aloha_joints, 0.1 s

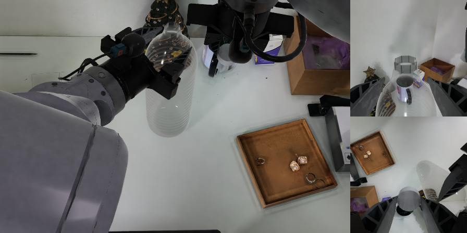R joints -109 71 124 -95 44 -45 67, 389 -107 323, 13 3 -99, 12 99 4, 31. L joints 105 112 -98 -135 161 -50 -44, 438 -23 281, 75 -62 -24, -64 -77 -1, 62. Camera 0 3 847, 47 -4 -88, -2 -100 4
[1.835, 1.954, -1.710, -2.349, 2.814, -0.867, -0.763, 0.75, -1.900, 1.238, 2.164, -1.656, 0.762, -0.789, 1.163, 0.37]

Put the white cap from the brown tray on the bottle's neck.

[1.835, 1.954, -1.710, -2.349, 2.814, -0.867, -0.763, 0.71, -1.983, 1.362, 2.234, -1.427, 0.878, -0.940, 1.271, 0.23]
